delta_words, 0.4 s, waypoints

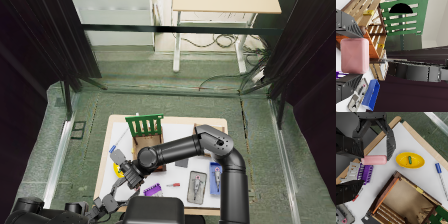R -138 1051 188, -3 100 4, 74 -1 67, 51. L -173 1134 188, 72 14 68, 68 -1 -73, 79. Camera 1292, 0 88 47, 100 0 0

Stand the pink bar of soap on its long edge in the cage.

R left 14 down 2 near 2 tipnear 1 tipright 1 open 1 L right 12 up 3 near 1 tipaway 4 tipright 3 close 41
